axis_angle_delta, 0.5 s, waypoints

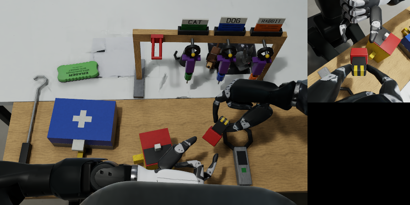R 396 -106 202, -48 42 -77, 56 82 10, 23, tips 7 106 157, 7 151 174, 0 109 113, -18 110 112, -34 114 112. L 343 -69 186, 83 -56 -9, -56 -82 -12, 49, tips 15 84 168, 17 154 175, 13 100 115, 31 105 113, 47 106 109. Camera 103 25 872, 45 3 -89, 7 -100 0

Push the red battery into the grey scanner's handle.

right position: 0.1 0.1 0.2; rotation: 0.55 0.68 -0.49 0.9; gripper: 0.0; thumb: 0.0 0.0 0.0
left position: 0.0 0.0 0.0; rotation: -0.61 0.75 0.26 0.3; gripper: 5.6; thumb: 0.0 0.1 0.0; index: 0.0 -0.1 0.0
